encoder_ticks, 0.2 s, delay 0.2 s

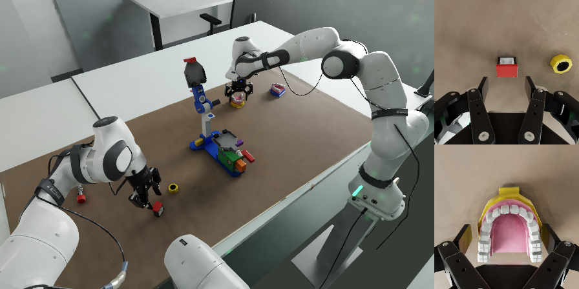R joints 1 42 11 -78 -8 121 -138, 725 -283 14, -1 0 -100, 46 89 -1, 87. L joints 94 68 -107 -141 50 95 -77, 373 388 79, -21 -14 -97, 55 -84 0, 58. Camera -175 522 868, 57 -42 -70, -59 -81 0
2054,2527,2177,1161,1956,3424,476,87,3116,2821,836,438,2619,3133,1173,58

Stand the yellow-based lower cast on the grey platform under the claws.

2054,2527,2177,1160,1956,3429,476,33,3116,2821,836,438,2619,3133,1173,58
